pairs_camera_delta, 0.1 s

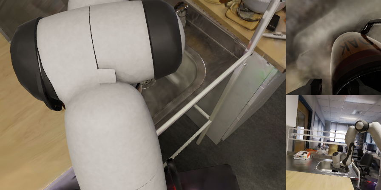R -39 -13 991, 41 34 84, -22 -86 46, 33. Camera 965, 0 -47 -88

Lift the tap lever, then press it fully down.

position x=-9 y=-8 z=-20 rotation rx=-0.5 ry=-0.6 rz=-0.3 grip=+6
